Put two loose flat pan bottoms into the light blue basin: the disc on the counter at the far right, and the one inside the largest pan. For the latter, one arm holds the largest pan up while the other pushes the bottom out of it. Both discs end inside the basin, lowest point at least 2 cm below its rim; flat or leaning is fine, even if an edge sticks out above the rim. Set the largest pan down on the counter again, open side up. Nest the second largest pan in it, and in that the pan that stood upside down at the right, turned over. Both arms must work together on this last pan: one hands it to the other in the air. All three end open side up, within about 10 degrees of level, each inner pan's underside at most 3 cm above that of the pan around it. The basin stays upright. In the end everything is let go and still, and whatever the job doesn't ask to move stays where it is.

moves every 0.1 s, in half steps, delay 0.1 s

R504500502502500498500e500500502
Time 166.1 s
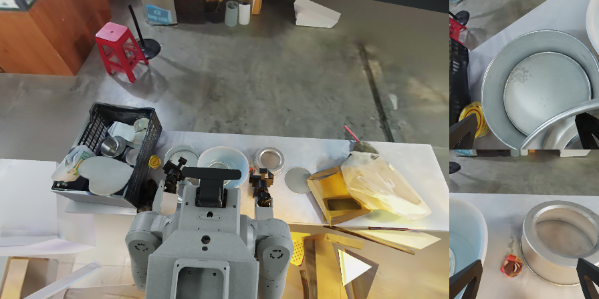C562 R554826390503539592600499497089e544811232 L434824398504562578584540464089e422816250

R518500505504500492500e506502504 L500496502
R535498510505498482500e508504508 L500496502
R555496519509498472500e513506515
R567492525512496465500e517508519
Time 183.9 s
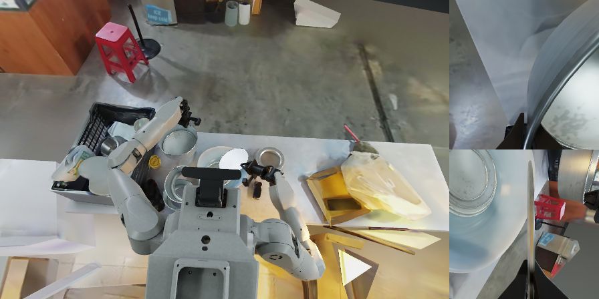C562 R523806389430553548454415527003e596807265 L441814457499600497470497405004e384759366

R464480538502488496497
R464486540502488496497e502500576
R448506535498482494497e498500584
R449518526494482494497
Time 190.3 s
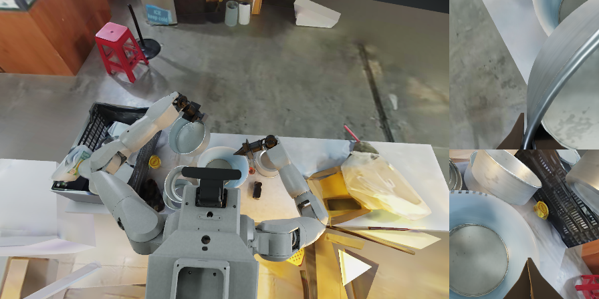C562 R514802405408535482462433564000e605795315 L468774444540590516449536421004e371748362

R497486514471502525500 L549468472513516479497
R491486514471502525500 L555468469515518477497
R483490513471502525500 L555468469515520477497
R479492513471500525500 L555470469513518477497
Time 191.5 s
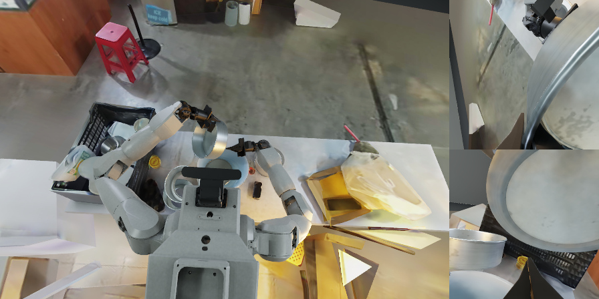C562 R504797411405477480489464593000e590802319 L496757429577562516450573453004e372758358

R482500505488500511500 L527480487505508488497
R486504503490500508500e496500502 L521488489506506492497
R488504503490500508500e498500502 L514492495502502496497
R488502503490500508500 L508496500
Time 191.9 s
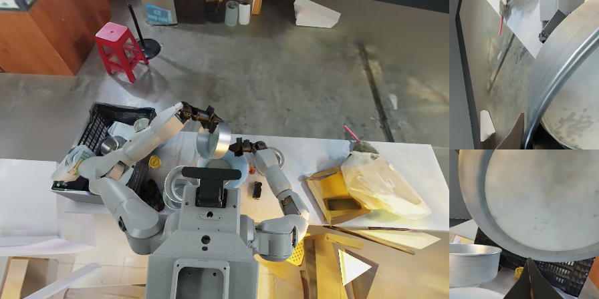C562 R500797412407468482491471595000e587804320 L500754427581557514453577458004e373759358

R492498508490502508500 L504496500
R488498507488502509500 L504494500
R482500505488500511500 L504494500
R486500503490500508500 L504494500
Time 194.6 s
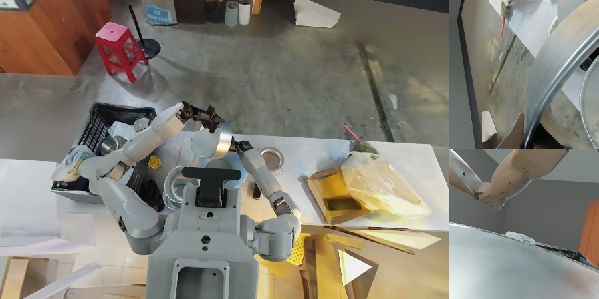C562 R479783409409460486494480598000e578807320 L500754427581556515453578458004e373759358

R514506503
R518508503
R512506503
R512504503
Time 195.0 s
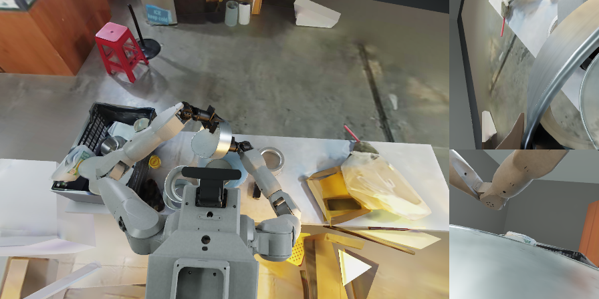C562 R480783409409460486494480598000e578807320 L500753427581556515453578458004e373759358

R514504503
R516506503
R516510503
R512508501
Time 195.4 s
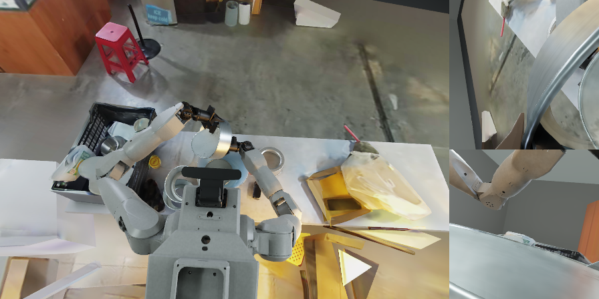C562 R482784410410460486494480598000e579807320 L500753427581556515453578458004e373759358

R506504500
hold
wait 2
R526516503
R552530507
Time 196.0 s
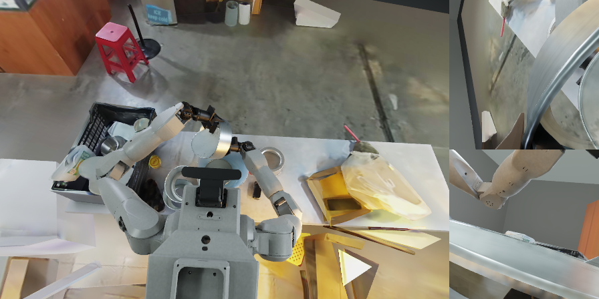C562 R484785410410459486494480598000e580807320 L500754427581556514453578458004e373759358

R553534511
R553536511
R555538509
R553536509
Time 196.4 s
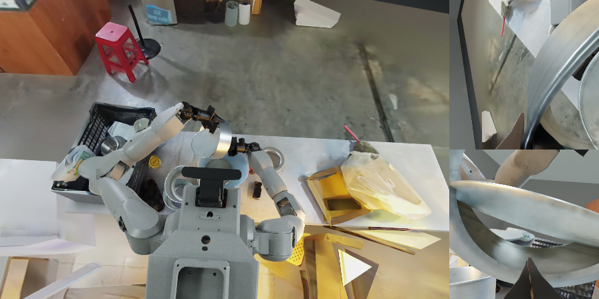C562 R494791412410460486494479598000e583806318 L500753427581556514453578458004e373759358

R544530492508512492500 L489512523500490504497
R537524470515522483500 L478522545500480506497
R534520452519526477500 L471530557498474510497
R532522450517526477500 L467530560498472510497
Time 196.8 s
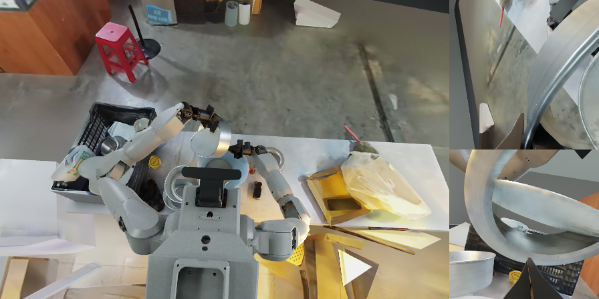C562 R502796410406466493503473596000e589806312 L498756431578559521455577455004e373759358

R520516453519524477526e548496422 L469528558498472510497
R508508460519524479526e535498428 L471524555498474508497
R490498466519524481520 L474522549498474508497
R476494465517522479500 L478522547500474508497
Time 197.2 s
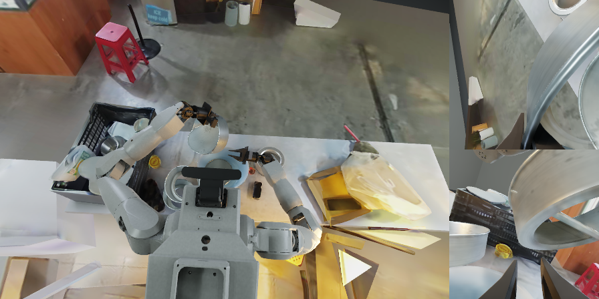C562 R506798404402482509516458589023e599804298 L492762442569564534459573445004e374759359

R471490471517524479500 L482520543500474510497
R469484477519526481500 L484518539498474510497
R467484478519526479500 L488516533498474510497e519508511
R465486476517524479500 L487512531500474508497e521508511
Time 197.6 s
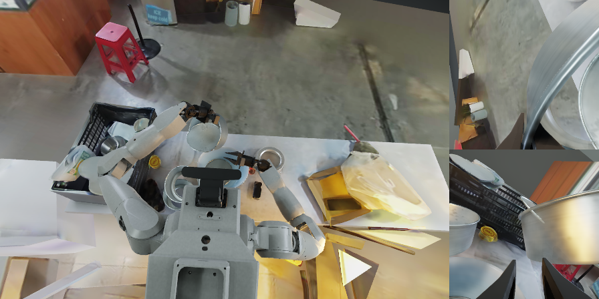C562 R501796400404494525524443579024e601805289 L488767450556569545465569437004e376759360

R465482478517524481500 L491514524498474508497
R467482482517526481500 L493520520496474508497
R465482482519526481500 L495516520498476510497
R463482482519524481500 L495510522500476510497
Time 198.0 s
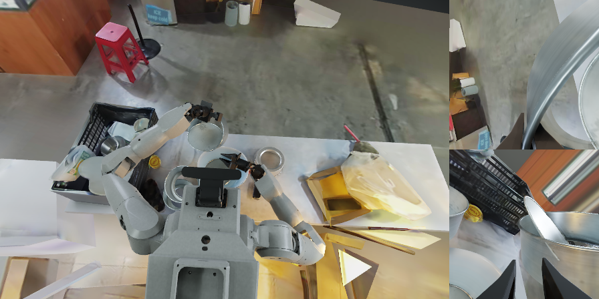C562 R495793397410504543528429565024e600806281 L486770455543573553474566430004e379759362

R465486488517524481500e465520472 L493508522500474510497
R470488493517526481500e461522476 L491508522500474510497
R470490501519526483500 L493510522500474510497
R470494503519526483500 L493510522498474510497
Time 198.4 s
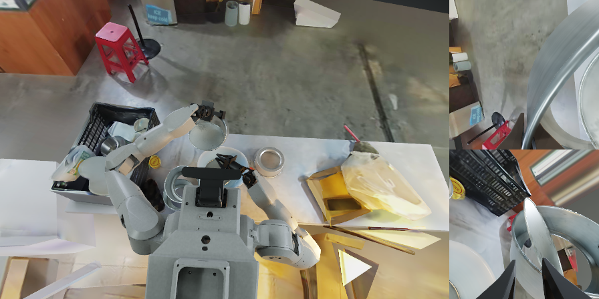C562 R490791396421510560527417549024e594809276 L484773458527576559482564425004e383759366

R479496515519526481500 L493508524498474508497e535506518
R481498521519526481500 L493506524500474508497e537510516
R483498523517524483500 L497508522500476508497
R485498523515520487500 L499516512496482508497
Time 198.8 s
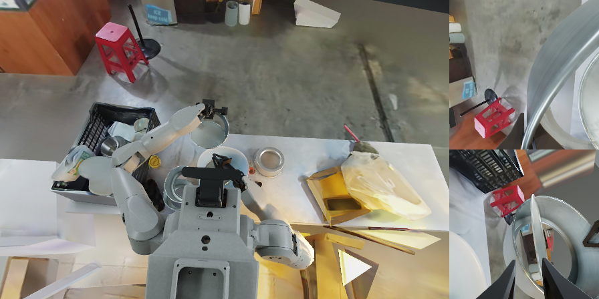C562 R485793398434512575522408534024e588812275 L482775463511577562493563423004e389759369

R489496525513516489500 L497506512500486506497
R495498516508510494500 L495496512504490504497e522520501
R495496514506510496500 L494494508e520528495
R493498514508512494500 L502502502
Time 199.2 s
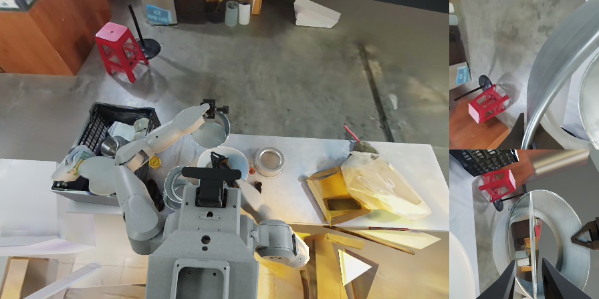C562 R484793401443511581518405525024e584814277 L481775465502577563498563423004e393759371

R489498515510512492500 L504518494
R491498516510512492500 L500510498
R495496514508510494500 Le518530491
R496494508504504498500 Le518528493
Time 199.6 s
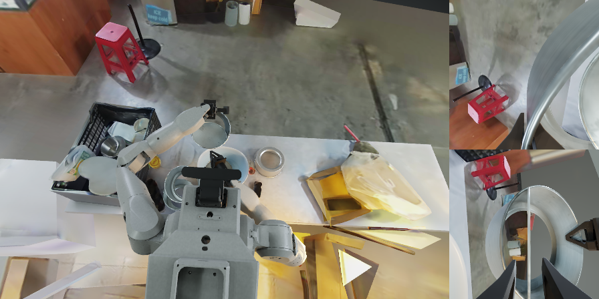C562 R483794403450510586514403519024e581816278 L481777465502578562497562422004e394762370

R498494504 L504506500
R500496502e490504496 L504518490494502500497
R498496502e490504496 L496498500
R498496502 L492484510
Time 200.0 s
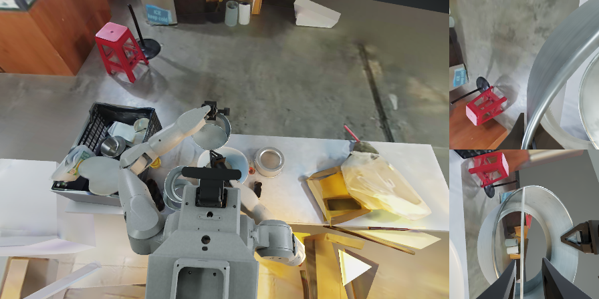C562 R483793404451508587513402517024e580816278 L482779464503579561497561421004e396765370

L496492506
L502504498
L502504498
hold
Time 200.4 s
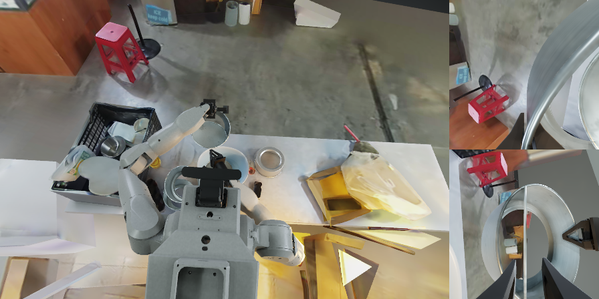C562 R482793405451508587513402517024e579816279 L481777465503578562498562422004e396765369

hold
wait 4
R489508525502500500500
R478516551504502500500
R475514561
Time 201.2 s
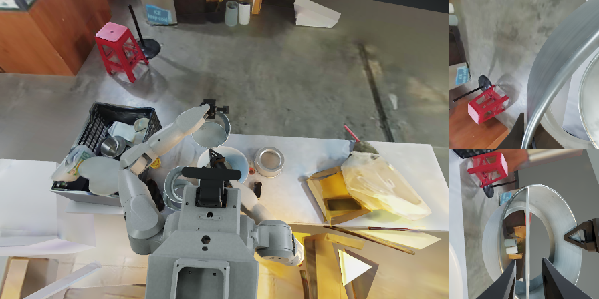C562 R481795407451509587513402517024e577817280 L481777465503578562497562422004e396765369

R473496555 Le520530491
R483490531 Le520530491
R490492510 L508508498
R498498500500500500475 L507518488
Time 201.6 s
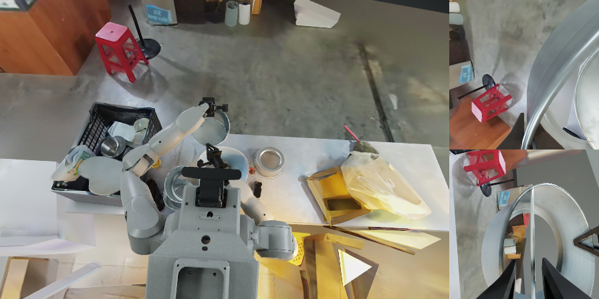C562 R477795416452507588514402515024e571818287 L481776466503577563498563423004e398768369

R500502498500500500475 L496496500
R502502498500500500488 L492482508
L496490504
R504504500 L498498504
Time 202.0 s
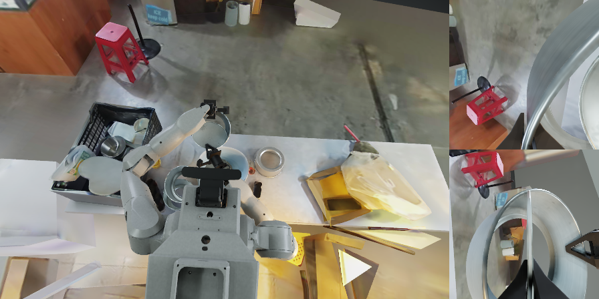C562 R476794416451506587514402514003e571818288 L482777464503579562497562421004e398768368

R502504500
R502484496 L496500508
R502466492 L499498512
R501454488 L499496522
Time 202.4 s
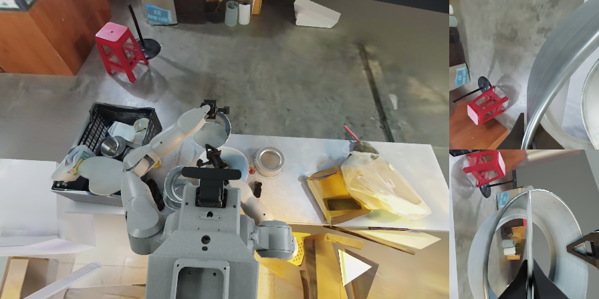C562 R477794415452508587513402516003e571818287 L482777465503579562497562421004e399769368

R499448486 L499498528e534522500
R499452478 L502498538e546526502
R501456474e497502488 L508504544
R501462472e497502486 L514516533
